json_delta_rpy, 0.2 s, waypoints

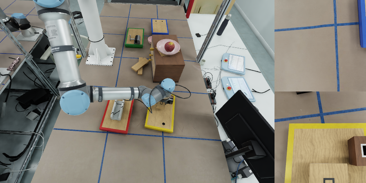R 577 -588 100, 4 21 -98, 99 -16 0, 61. L 458 829 232, -5 10 -99, -7 -99 -10, 88. Camera 415 -1131 1006, -2 57 -82, 100 5 1

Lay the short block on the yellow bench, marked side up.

{"right": {"position": {"x": 25.5, "y": -89.8, "z": 12.4}, "rotation": {"roll": 2.4, "pitch": -0.4, "yaw": 0.4}, "grip": 0.23}}
